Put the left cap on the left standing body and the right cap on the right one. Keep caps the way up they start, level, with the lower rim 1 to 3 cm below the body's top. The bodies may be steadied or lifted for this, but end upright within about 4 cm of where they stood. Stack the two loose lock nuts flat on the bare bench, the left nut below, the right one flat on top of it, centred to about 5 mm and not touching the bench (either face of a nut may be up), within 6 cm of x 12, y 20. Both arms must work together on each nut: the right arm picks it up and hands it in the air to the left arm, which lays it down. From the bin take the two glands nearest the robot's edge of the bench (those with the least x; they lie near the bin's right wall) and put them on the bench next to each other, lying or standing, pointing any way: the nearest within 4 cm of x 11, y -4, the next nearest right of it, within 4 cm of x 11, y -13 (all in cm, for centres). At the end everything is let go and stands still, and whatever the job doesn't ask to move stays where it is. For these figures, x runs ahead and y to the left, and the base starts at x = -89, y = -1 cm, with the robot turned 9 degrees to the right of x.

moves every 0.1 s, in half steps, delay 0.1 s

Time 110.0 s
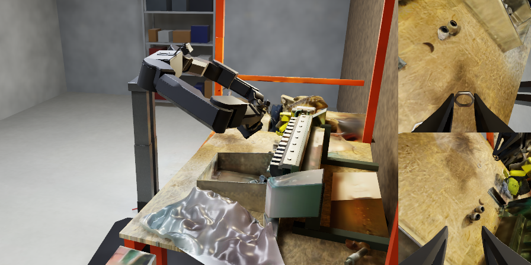C521 R559660661511567574583453530043e518597566 L575673728487569428417453470025e528603797

R468502452481500505500 L509504533521500493490
R472500454481504505500e478484477 L505500532519502493490
R462510439469506509500e478480479 L509514543531504491490
R469498456483502505500 L509502533521502493490
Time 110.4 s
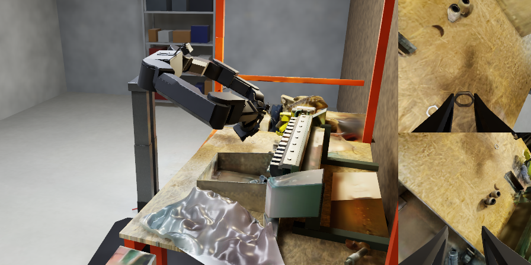C521 R554662651509580559586464536043e516592563 L576679734489581443414463465025e528602797

R474496452481502505500 L509502531521502493490
R462508437469504509500 L509514541531504491490
R470506452479504505500 L506502527519502495490
R470504452481504507500 L508502523521502493490
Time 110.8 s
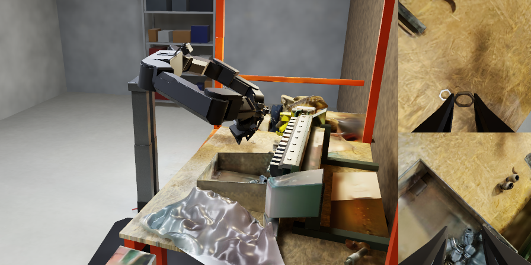C521 R549662641508589544588473539043e513588560 L577684740491591459412474462025e529601797

R460508440469504511500 L511512533531504489490
R472504452479504505500 L503504520517504495490
R472504452481504505500e484486486 L505504517519504495490
R461510435471506509500 L510512525531506491490
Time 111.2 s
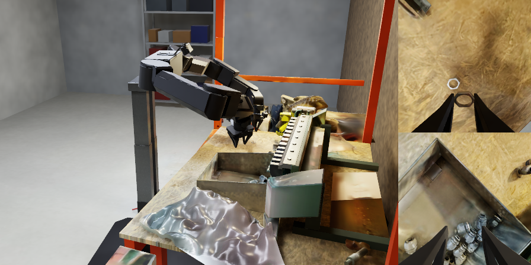C521 R545663633505596528590483540043e512584559 L578688746494597476410484459025e529601797

R468506452481504507500 L505506507519506495490
R470502452479504507500 L504514489517506495490
R462506439469504511500 L508528499527506492490
R470504454479502507500 L499520492517506495490
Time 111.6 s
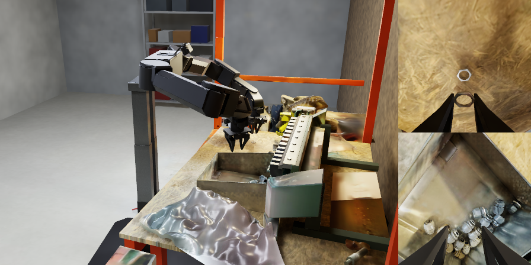C521 R540665622502600510592495539043e511581558 L579693750499600495409497460025e531602795

R470506452479504507500 L494504489
R461508435469506509500 L494498499
R468506454481504507500 L497500505
R469512458481504507500e491508491 L497500505
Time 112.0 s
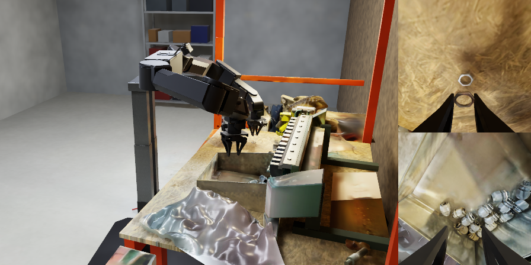C521 R536666612497600491593506537043e511578559 L579694748500600500408500462025e533603793

R466518443469506509500e495514495 L497500505
R460534444472508513500 L497498505
R465540449476508512500 L498496502
R475536457477508510500 L500496502
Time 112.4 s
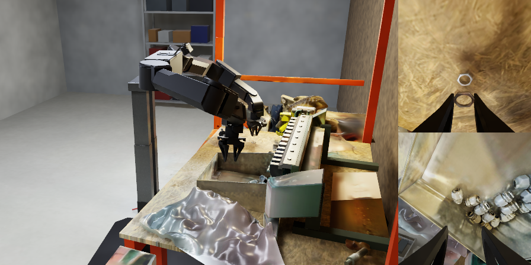C521 R532669603494596472594515532043e512580559 L579694749500600500408500462025e533603793

R482524475487506508500 L500496502
R486522486491502508500 L500496502
R487522482489502506500 L500496502
R485524482487502508500
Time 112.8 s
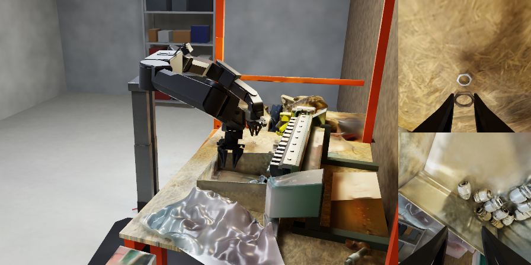C521 R531673597490592463594521527043e513582560 L579695749500600500408500462025e533603793

R485522484489502508500
R488518488493504505500e505516503
R488516486493504505500
R486516488493504505500
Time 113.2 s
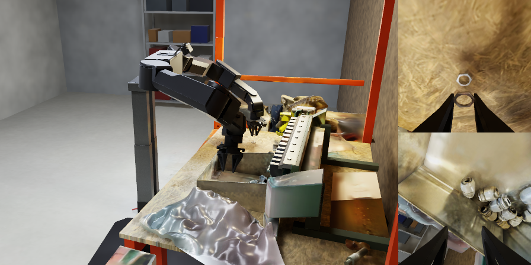C521 R530677595488589457594525524043e515584562 L579695748500600500408500462025e533603793

R490514487493502505500
R487514492495500505500
R487510494
R487508496
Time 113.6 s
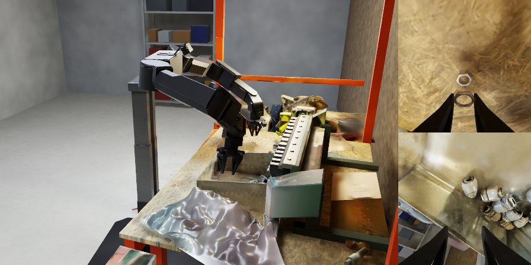C521 R529678593487588454594526522043e516585562 L579695748500600500408500462025e533603793

R489506498
R489506498
R489504498
R489504498
R494504499
R496502499
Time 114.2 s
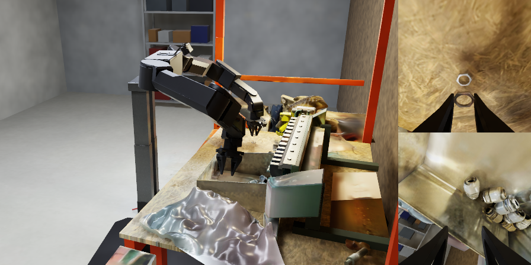C521 R528679593486587453594527522043e516586562 L579695748500600500408500462025e533603793

hold
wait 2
R498528502
R495556505500502502500
R493552505
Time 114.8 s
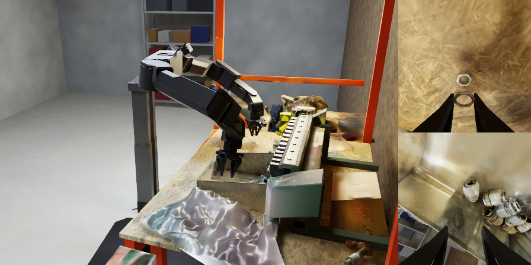C521 R528683593485587453594528522043e516588563 L579695748500600500408500462025e533603793

R496540503
R498540500e494540499
R494538501e489540498
R494530501
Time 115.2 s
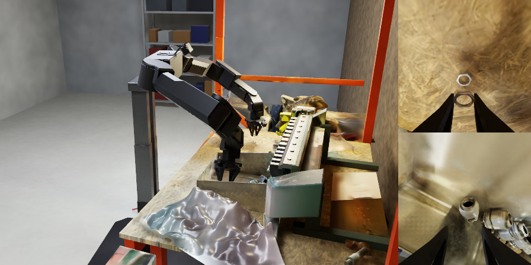C521 R526693593484587453593529521043e517596565 L579695748500600500408500462025e533603793

R507514493
R509508492
R501510494 L500514500
R501508494 L500526502
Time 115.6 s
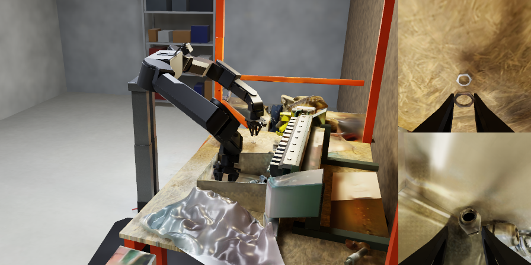C521 R525697592484587453593529521043e517600565 L579695748500600500407500462025e533603793

R503506495 L497532507
R504500497e489508492 L492526503
R503502495e487510492 L496522499
R503506493 L497522496
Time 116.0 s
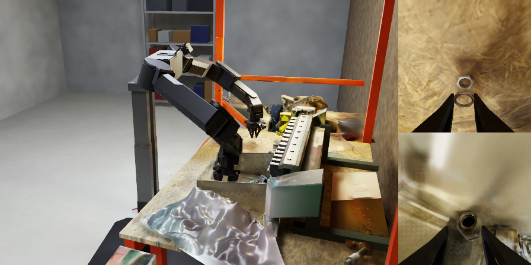C521 R525699592484587453593529522043e516602565 L579698749501600500408501462025e533605792

R504504487 L496526499
R504502489 L494522499
R504504489 L496518501
R504506487 L498518498
